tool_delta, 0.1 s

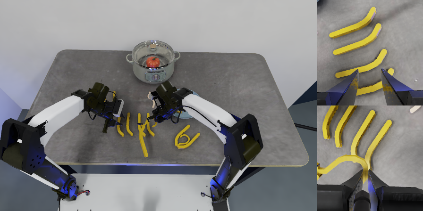R 2 739 436, -40 91 11, 79 28 55, 6. L -157 755 438, 50 86 8, -21 21 -96, 28. Camera 852, 1 82 57, 100 -2 0

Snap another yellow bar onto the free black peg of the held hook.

R496510497484476471494 L477502512474487554501
